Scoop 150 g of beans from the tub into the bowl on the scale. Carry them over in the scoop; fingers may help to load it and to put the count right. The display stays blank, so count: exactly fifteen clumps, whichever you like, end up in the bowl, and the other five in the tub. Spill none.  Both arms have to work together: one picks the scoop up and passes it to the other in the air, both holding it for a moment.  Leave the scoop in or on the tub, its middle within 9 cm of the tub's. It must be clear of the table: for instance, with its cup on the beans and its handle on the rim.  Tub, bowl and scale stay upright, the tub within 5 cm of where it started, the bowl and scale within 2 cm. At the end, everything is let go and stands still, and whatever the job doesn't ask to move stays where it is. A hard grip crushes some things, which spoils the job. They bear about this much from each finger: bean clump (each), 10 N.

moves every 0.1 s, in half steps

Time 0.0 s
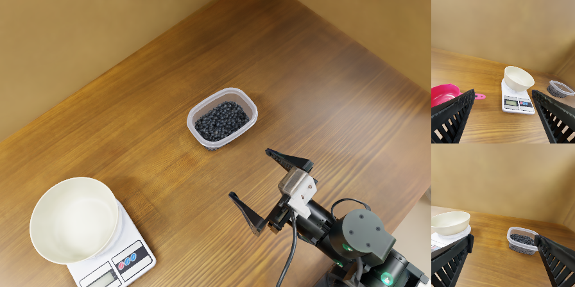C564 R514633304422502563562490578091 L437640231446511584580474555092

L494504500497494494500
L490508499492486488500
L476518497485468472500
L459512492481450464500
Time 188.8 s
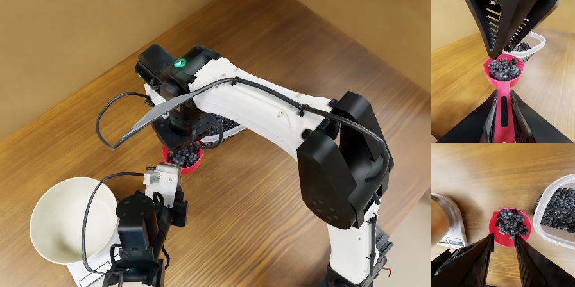C564 R478656328477597496577521560027 L478666315516546587598504480019

R497534500493500496500
R497534503493500496500
R499498504499502501500
R502454507506504511500
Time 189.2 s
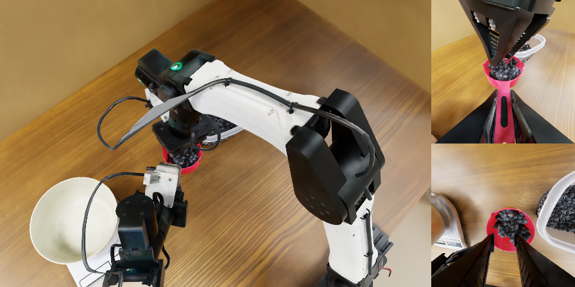C564 R478660328479598493578521559028 L478666315516546587598504480019

R509446519510506509500
R520448529512508508500
R543454553516512504500
R567460578520516499500
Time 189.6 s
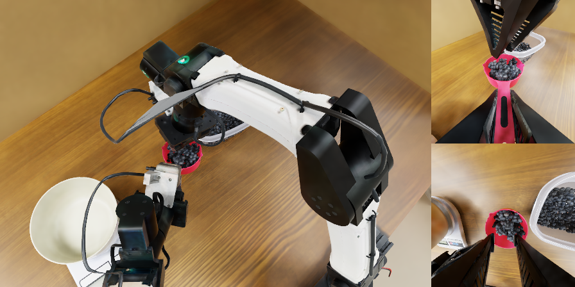C564 R480657331476597496580522556028 L478666315516546587598504480019

R588470591521520492500
R599478596522518488500
R600488589520516484500
R601496585518514481500
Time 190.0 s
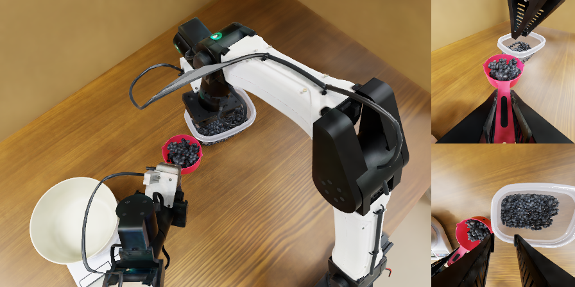C564 R494657345481598504587515547028 L478666315516546587598504480019

R582498564515510484500
R563498550512506487500
R538498529509500490500
R523498519508498491500
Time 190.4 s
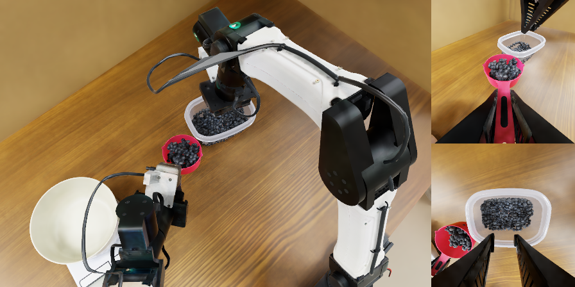C564 R501657351486599509590509543028 L478666315516546587598504480019

R516498515507498493500
R516498512505498494500
R516498512505498494500
R515498511505498494500
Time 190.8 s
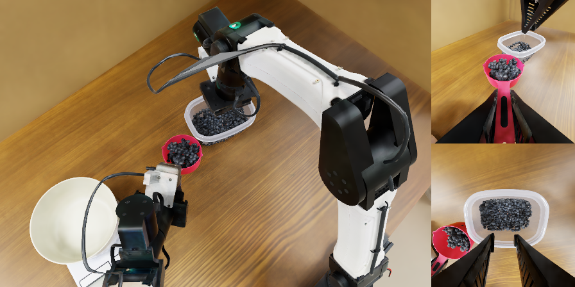C564 R502657352487599510589508544028 L478666315516546587598504480019

R513498509504500496500
R510498507
R506498505
hold
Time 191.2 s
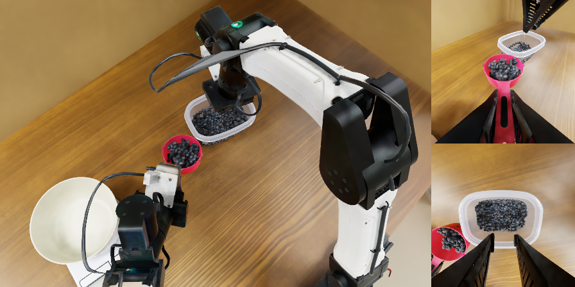C564 R503657353488599511589505544028 L478666315516546587598504480019

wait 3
L499486499
L497472497500498500490
L496436496
L493392499506494500490
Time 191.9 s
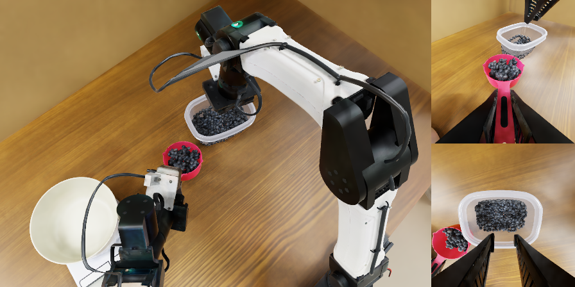C564 R503657353489599511589505544028 L478668313516551584598503480019

L482352502514490499490
L472334504518484501490
L453356487518472501490
L432384468516462501490
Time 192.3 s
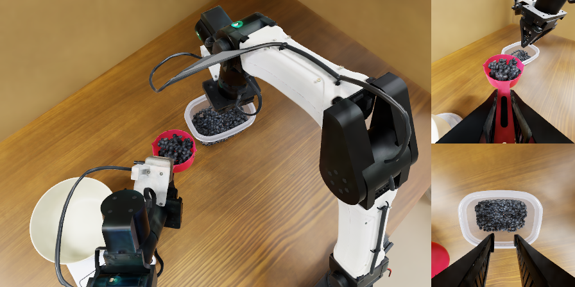C564 R503657353489599511589505544028 L476647310510548587599504486019

L411426449510452501490
L399468432503446500490
L396494427499442499490
L396500424499442499490
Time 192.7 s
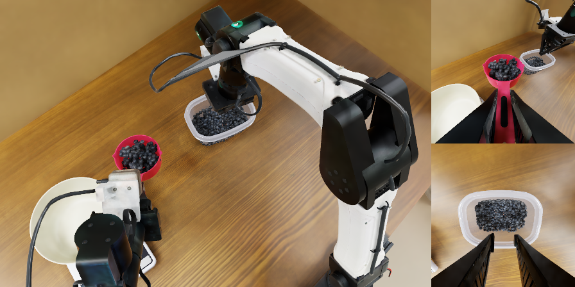C564 R503657353489599511589505544028 L463642301489546588599505510019

L396492421501442499490
L396486421503440500490
L396484421504440501490
L399488421504440501490
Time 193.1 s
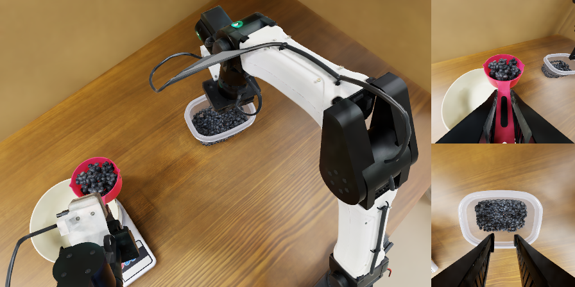C564 R503657353489599511589505544028 L449641289466546582593505536019

L413492432503450500490
L432494444503458500490
L457492464503472500490
L475494474501482501490
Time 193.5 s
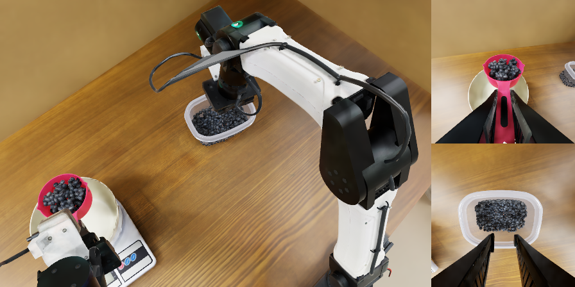C564 R503657353489599511589505544028 L441641283453546576586505551019

L482494481501488501490
L485494484501490501490
L488494484501492501490
L488494484501492501490
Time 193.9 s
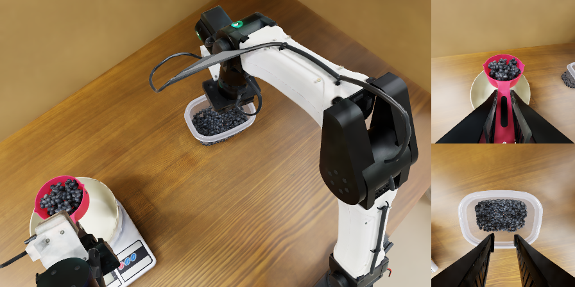C564 R503657353489599511589505544028 L440641282451545575585505553019

L490496488501494501490
L493498493
L497502497
hold
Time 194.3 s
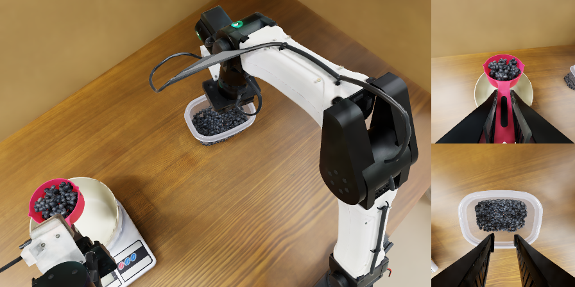C564 R503657353489599511589505544028 L438640281449545573584505555019

hold
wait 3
L500504500492502506490
L499508499485504511490
L499516499467506524490
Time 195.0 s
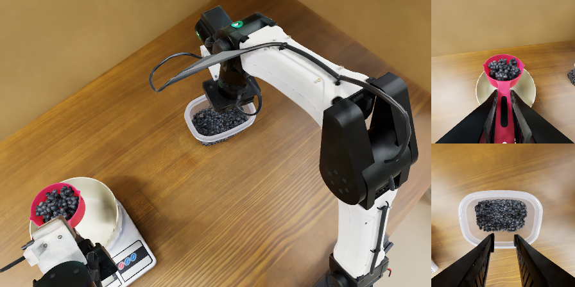C564 R503657353489599511589505544028 L438643279448549571583510554019

L497516503455510537490
L494512513447514546490
L495508520444518552490
L495506517444518552490
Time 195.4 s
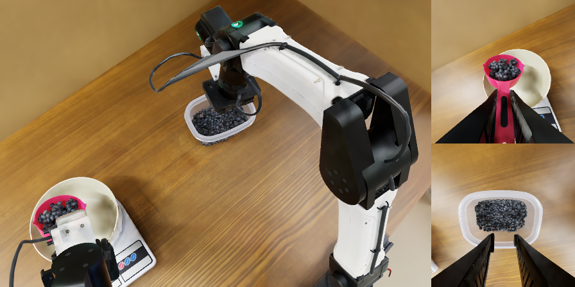C564 R503657353489599511589505544028 L438647278443557559582540542019

L494504513446518553490
L492498515448518550490
L492494515453520549490
L494490516455520546490
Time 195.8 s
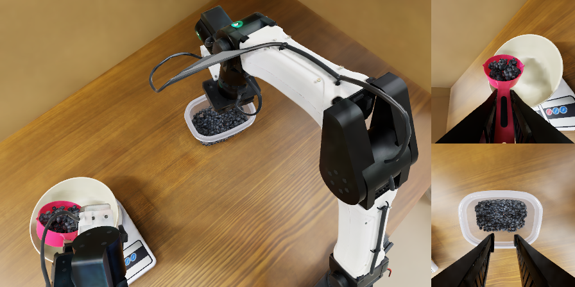C564 R503657353489599511589505544028 L437649278435557550573565520019

L495488514454520545490
L495488514455522543490
L496488516455522543490
L498490514455524543490
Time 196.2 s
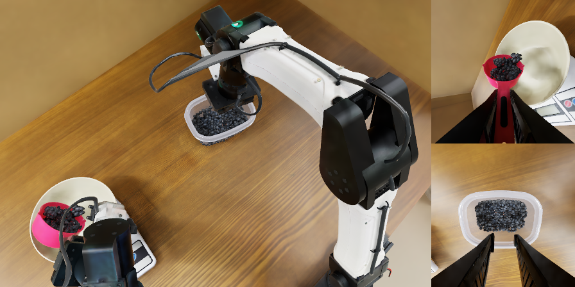C564 R503657353488599511589505544028 L436648278430555546560580497019

L499490516454524545490
L499492513455526543490
L499492516455526543490
L499492516455528543490
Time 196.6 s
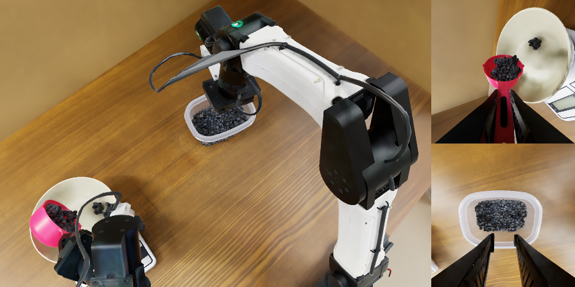C564 R503657353488599511589505544028 L436646279426550545544586476019

L499500513452528543490
L500506508452530543490
L503514503447530543490
L504524498444530544490
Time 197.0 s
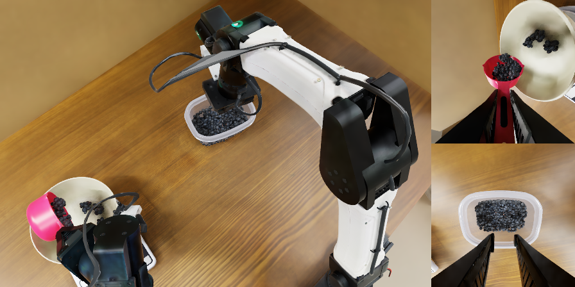C564 R503657353488599511589505544028 L435643281423542548520587455019

L504522501445532542490
L504524501445532542490
L506526500442534542490
L506526500448530536490
